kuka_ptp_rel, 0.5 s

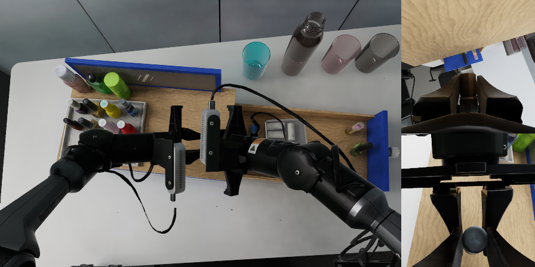R joints 40 96 -62 42 27 -86, 300 21 203, 28 63 -73, 95 -9 29, 22. L joints -14 109 -52 92 -55 -23, 309 24 168, 9 -88 -47, 95 -6 30, 22. Camera 196 -1 780, 22 6 -97, -4 -100 -7

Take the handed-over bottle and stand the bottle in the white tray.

R: PTP_REL {A1 -0.45, A2 -0.96, A3 0.48, A4 -0.36, A5 0.53, A6 0.27}
R: GRIP(39.3)
L: PTP_REL {A1 0.52, A2 -0.39, A3 0.27, A4 0.69, A5 -0.18, A6 -0.96}
L: GRIP(15.4)
